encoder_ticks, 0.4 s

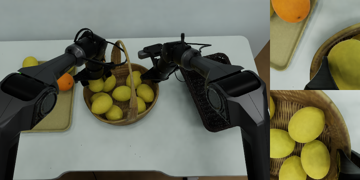R joints 20 138 -98 9 45 -9, 454 -97 69, 10 14 -99, 38 -92 -9, 8. L joints -27 136 -105 10 63 -59, 432 125 100, 6 12 -99, 45 -89 -8, 56. Camera -1 6 849, 47 -3 -88, -2 -100 2
2272,3622,937,2156,2554,1944,8,1743,3597,854,2158,2764,1375,56

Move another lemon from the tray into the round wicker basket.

2270,3622,949,2154,2558,1944,0,1740,3626,850,2172,2739,1367,70
